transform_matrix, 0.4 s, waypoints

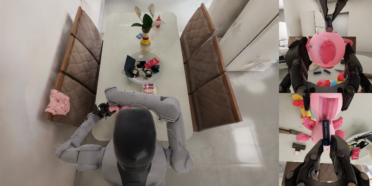R 358 133 292, 17 5 -98, 89 42 17, 13. L 347 179 226, 31 -80 52, -93 -36 0, 68. Camera 44 -36 1237, 38 1 -93, 0 -100 -1
right matrix: -0.421 0.891 0.169 0.358 0.907 0.419 0.048 0.133 -0.028 0.173 -0.984 0.292; gripper: 0.013
left matrix: -0.189 -0.932 0.310 0.347 0.480 -0.364 -0.799 0.179 0.857 -0.002 0.516 0.226; gripper: 0.068

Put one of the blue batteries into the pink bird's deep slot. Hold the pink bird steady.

right matrix: -0.406 0.894 0.187 0.354 0.913 0.405 0.048 0.153 -0.033 0.190 -0.981 0.267; gripper: 0.000
left matrix: -0.190 -0.932 0.310 0.347 0.479 -0.363 -0.799 0.179 0.857 -0.003 0.516 0.226; gripper: 0.027
